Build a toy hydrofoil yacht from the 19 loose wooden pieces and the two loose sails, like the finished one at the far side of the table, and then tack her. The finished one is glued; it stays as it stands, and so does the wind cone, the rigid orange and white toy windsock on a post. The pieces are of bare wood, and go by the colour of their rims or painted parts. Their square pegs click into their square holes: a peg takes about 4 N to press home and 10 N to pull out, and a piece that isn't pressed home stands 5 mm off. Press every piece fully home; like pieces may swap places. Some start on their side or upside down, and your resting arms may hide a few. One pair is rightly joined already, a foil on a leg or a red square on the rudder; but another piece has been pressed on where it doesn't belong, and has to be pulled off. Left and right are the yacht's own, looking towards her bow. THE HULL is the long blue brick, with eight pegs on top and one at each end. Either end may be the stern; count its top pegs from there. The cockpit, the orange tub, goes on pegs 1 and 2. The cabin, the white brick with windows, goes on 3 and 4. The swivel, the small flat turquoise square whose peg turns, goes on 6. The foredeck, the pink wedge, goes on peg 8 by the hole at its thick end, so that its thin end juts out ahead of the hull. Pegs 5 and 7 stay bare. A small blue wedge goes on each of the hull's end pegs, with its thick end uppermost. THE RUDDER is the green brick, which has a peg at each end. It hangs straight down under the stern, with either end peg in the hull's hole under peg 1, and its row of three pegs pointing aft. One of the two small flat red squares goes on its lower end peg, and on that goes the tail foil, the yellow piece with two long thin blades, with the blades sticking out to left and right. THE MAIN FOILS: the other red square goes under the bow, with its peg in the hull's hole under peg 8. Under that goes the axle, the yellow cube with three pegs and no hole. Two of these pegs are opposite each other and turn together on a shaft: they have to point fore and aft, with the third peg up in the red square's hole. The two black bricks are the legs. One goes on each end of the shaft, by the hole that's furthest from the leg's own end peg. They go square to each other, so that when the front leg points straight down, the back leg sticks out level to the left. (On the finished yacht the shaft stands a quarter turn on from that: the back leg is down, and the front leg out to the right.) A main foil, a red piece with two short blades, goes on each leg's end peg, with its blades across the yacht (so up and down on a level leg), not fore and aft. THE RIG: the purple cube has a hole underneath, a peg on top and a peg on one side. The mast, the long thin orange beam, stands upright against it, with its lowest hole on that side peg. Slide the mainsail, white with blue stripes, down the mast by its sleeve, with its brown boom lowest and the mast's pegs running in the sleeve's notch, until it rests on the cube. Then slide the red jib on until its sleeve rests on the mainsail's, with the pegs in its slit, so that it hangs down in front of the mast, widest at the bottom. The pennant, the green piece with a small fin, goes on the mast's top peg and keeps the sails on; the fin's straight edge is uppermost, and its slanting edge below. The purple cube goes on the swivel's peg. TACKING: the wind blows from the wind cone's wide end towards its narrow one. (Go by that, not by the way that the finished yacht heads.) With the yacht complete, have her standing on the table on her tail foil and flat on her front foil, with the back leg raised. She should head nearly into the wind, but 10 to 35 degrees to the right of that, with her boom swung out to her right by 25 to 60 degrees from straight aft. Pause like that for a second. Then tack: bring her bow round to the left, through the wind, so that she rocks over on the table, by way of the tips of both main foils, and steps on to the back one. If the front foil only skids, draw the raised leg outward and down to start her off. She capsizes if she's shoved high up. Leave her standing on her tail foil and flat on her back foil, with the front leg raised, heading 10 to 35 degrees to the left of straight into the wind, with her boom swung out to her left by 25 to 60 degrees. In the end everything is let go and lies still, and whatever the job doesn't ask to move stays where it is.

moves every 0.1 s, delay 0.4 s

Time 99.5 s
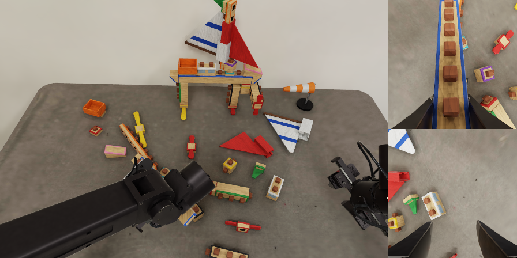C550 R587636320499587548551542425044 L487649324486582556573470562031

L488524491500505510490
L486526491500506511490
L489521491499504508490
L490518491499504508490
L489517492501504508490
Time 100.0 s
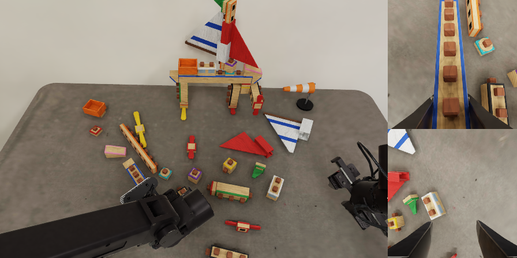C550 R587636320499587548551542425044 L480660321473575560582485555031

L490515492499504506490
L492514493499503504490
L494513494499503503490
L493514494499502504490
L497510495
